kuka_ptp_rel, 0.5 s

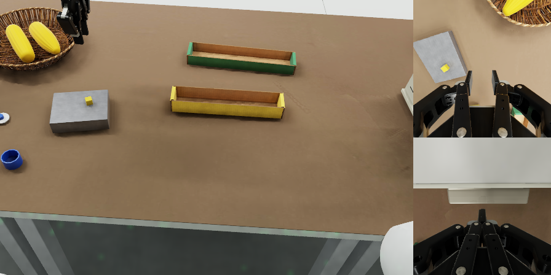R joints 4 -18 -21 -130 -5 112 76, 439 -520 214, 2 2 -100, -100 -3 -2, 0. L joints -16 5 2 -114 -3 118 -93, 562 276 152, 0 -1 -100, 99 -10 0, 35. Camera -246 -17 721, 66 -1 -75, 3 -100 4

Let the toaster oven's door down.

R: PTP_REL {A1 -0.03, A2 -0.08, A3 -0.26, A4 -0.07, A5 0.28, A6 0.16, A7 -0.56}
R: GRIP(0.2)
L: PTP_REL {A1 0.05, A2 -0.09, A3 0.00, A4 -0.14, A5 0.04, A6 0.15, A7 -0.09}
L: GRIP(35.7)
